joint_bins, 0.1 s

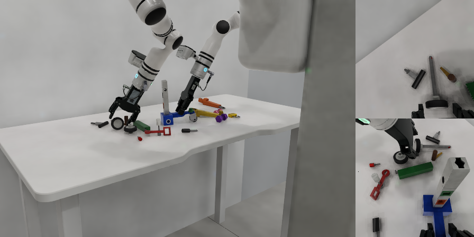R joints 58 101 -148 -60 76 37 -14, 395 6 48, 21 39 -90, 89 -46 1, 31. L joints -47 -106 141 66 -17 -69 -39, 452 226 44, 48 26 -84, -36 -81 -46, 57. Camera -465 763 318, 73 -63 -26, -65 -76 0

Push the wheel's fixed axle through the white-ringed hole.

128 130 128 132 129 127 125 130 128 127 128 124 128 131 129 239
